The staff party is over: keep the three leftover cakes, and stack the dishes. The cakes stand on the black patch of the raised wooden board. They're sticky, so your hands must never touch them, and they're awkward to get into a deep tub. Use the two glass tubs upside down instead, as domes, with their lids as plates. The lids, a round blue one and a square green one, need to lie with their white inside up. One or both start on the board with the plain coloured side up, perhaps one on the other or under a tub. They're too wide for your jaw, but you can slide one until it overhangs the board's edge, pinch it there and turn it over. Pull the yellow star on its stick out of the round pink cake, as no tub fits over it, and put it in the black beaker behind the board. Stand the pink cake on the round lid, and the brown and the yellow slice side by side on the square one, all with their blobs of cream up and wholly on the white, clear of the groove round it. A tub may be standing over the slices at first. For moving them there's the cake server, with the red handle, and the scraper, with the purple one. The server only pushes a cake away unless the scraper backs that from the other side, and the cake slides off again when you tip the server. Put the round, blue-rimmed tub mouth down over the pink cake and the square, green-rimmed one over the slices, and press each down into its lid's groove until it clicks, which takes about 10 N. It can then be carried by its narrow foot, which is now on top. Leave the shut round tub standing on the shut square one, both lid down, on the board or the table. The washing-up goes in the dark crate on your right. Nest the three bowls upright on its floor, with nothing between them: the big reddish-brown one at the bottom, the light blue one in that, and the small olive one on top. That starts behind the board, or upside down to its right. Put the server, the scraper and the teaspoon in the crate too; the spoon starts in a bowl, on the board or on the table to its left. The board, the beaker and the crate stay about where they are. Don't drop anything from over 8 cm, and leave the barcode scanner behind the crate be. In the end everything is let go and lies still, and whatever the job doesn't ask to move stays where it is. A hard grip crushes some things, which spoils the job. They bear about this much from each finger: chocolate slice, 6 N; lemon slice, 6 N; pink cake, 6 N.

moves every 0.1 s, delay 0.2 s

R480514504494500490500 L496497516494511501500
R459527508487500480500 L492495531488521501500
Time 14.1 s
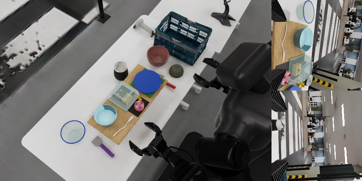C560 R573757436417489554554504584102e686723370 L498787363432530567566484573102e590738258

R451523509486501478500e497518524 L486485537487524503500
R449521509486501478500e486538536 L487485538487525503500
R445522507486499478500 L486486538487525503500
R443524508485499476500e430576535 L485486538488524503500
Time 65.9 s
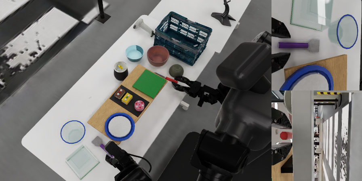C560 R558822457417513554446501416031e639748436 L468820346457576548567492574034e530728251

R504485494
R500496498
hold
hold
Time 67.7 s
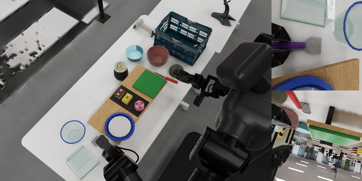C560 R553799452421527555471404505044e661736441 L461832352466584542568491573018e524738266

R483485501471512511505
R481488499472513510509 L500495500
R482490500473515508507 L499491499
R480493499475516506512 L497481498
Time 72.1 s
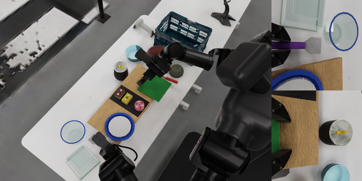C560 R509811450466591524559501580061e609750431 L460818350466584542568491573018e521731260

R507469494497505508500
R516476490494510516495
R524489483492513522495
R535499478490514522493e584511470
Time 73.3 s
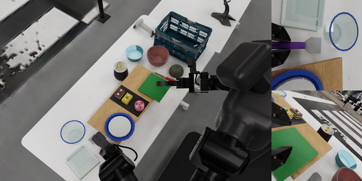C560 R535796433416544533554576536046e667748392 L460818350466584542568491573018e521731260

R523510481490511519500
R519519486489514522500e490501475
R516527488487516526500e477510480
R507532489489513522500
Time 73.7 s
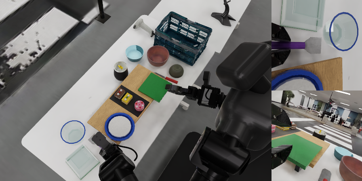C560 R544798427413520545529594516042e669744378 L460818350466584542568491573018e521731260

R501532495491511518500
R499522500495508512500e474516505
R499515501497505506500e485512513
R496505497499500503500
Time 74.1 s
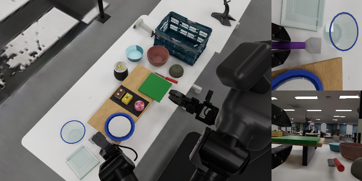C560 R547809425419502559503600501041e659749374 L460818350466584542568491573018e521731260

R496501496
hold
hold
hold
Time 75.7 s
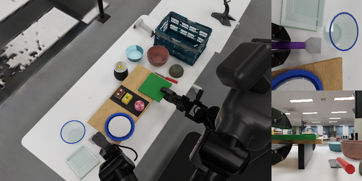C560 R535810431419500559500600500011e650755383 L460818350466584542568491573018e521731260

R500499500500500500490
R500499500500500500490
R501475500
R502452499
R502438498
R502439497e525491515
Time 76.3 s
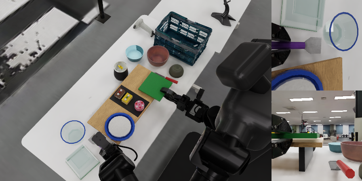C560 R535802431419501559501600500011e654754384 L460818350466584542568491573018e521731260

R501463499e513496515
R498486497
R499498499
hold
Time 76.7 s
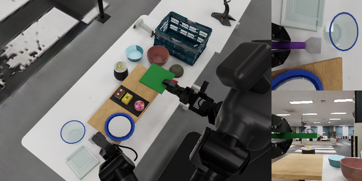C560 R536787430419500559500600500011e661751387 L460818350466584542568491573018e521731260

hold
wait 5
R500500500518500487490
R500500500537500474490
R499501499542500471490
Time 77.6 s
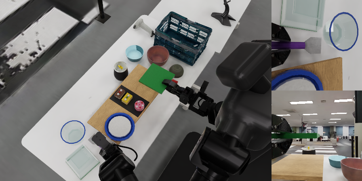C560 R536786430419500559508599511011e661752387 L460818350466584542568491573018e521731260

R499503500542500470490
R501503502542501470490e498502521
R502502505544501470490e504499524
R500500503543499470490
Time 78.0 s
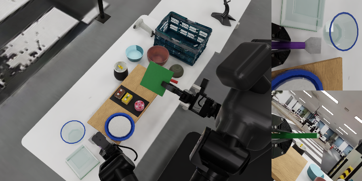C560 R536786429420501559548561563011e659753391 L460818350466584542568491573018e521731260

R501500504542501470490
R502497505542501471490
R501497504542501472490
R501496504542501472490
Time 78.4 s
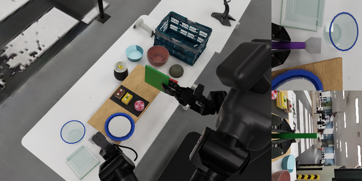C560 R535787429419501559558486580011e663751398 L460818350466584542568491573018e521731260

R500496502541500471490
R500496500541500471490
R499497499541500471490
R498498498541500471490
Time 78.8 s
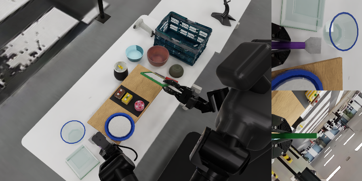C560 R536787430419501559535420548011e664751401 L460818350466584542568491573018e521731260

R498498497541500472490
R500519500523500484490
R501540504506499496490
R502548509
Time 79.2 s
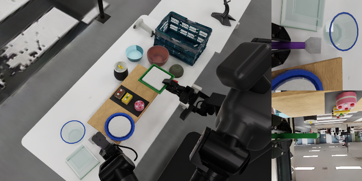C560 R536789430420500560501400501011e659753402 L460818350466584542568491573018e521731260

R502546512
R501532508
R500518505
R499510502
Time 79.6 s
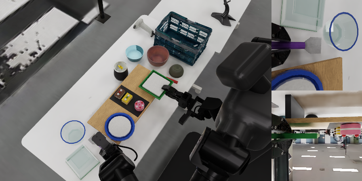C560 R537807433419501559499400500011e654755401 L460818350466584542568491573018e521731260

R499511501
R499506501500501501525
R499502501499501501525
R500501501500500500520
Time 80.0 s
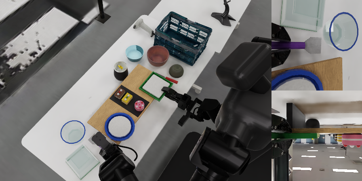C560 R537811433420500559500400500014e651756400 L460818350466584542568491573018e521731260

R500501501500500500508
hold
hold
hold
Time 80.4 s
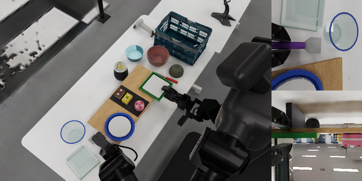C560 R537811434420500560500400500034e651756400 L460818350466584542568491573018e521731260

hold
R509500494
R518500487
R520502486
R517502488
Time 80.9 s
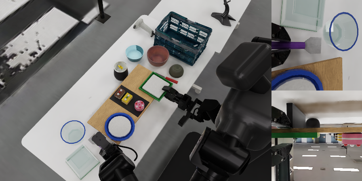C560 R540810432420499560501400500034e652756399 L460818350466584542568491573018e521731260

R511500492
R507500494
R503499497e501499505
R502500498e500500506
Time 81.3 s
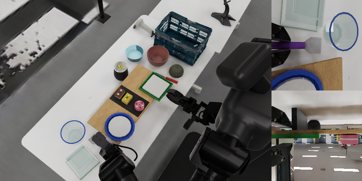C560 R545811428420500560500400500034e656755398 L460818350466584542568491573018e521731260

R499499498
hold
hold
hold
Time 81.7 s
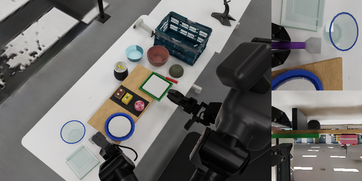C560 R545811428420500560500400500034e657754398 L460818350466584542568491573018e521731260

R511501503488505501500
R522501506477510501500
R527500506473512502500
R526499506473513503500
R524499509473513502495
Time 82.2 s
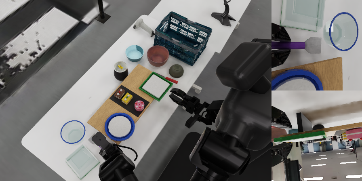C560 R552812429427516567504404527034e663751397 L460818350466584542568491573018e521731260

R522499511473513502495
R518498514473513503495
R514499516473513503500
R509498520474513503500
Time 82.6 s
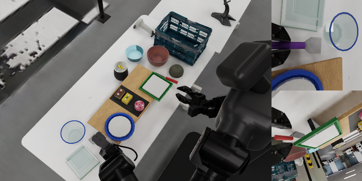C560 R561813433439542567515423562030e671746392 L460818350466584542568491573018e521731260

R507499522475513502500
R503498525475513502500
R499499527475513503500e486511501
R496497531476514503500e477517506
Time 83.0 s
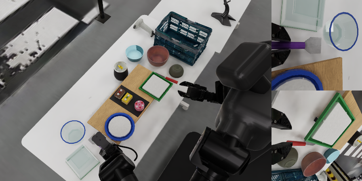C560 R564815439449566555530453583029e671745390 L460818350466584542568491573018e521731260

R494497533475513503500
R493497530478512503500
R495497530481512502500
R496498520486508502500
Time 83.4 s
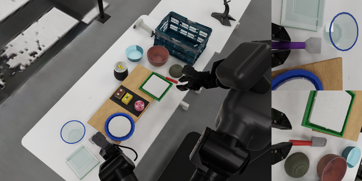C560 R562815448454581536546487588029e662751391 L460818350466584542568491573018e521731260

R498498516493505501500e487506515
R500501506496503500500e498501511
R502500506
R502500502
